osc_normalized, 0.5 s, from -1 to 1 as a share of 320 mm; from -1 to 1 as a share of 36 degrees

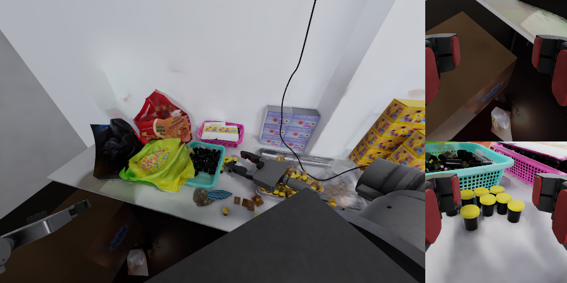R 639 -441 88, 93 28 -25, 30 -95 5, 106. L 707 428 104, 73 3 -68, 2 -100 -1, 106. Base. Head -27 38. Camera 127 -28 756, 70 -34 -63, -45 -89 -2

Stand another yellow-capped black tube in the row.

[-0.141, 0.108, -0.099, 0.017, 0.190, -0.054, -0.99, 0.000, 0.000, 0.000, 0.000, 0.000, 0.000, -1.00, 0.000, 0.000, 0.000, 0.000, 0.000]
